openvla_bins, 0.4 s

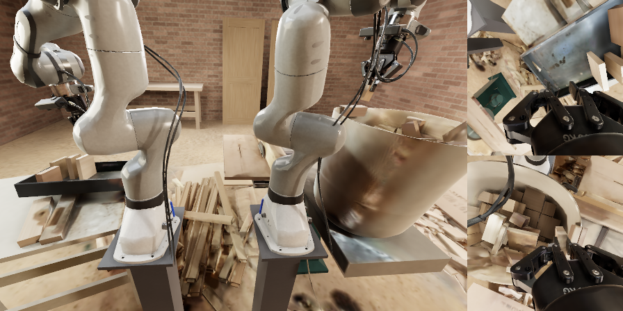R 497 -247 728, -21 90 37, -41 -43 81, 16. L -609 -85 858, 16 88 45, -93 -2 36, 40. Camera 533, 3 -89 -45

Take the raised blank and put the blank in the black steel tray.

51 103 172 124 131 157 0 210 93 127 153 178 129 118
